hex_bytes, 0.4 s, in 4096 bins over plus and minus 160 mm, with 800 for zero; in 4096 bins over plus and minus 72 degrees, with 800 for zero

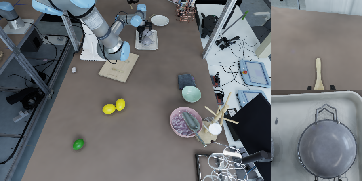R 51 949 1238, -1 100 0, -7 0 -100, 36. L -31 928 1886, -14 71 70, 98 0 20, 32. Camera 1003, 1 82 57, 100 -1 0

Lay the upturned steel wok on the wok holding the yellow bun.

7FB7F97FC800800800C54800800800800800800A3A
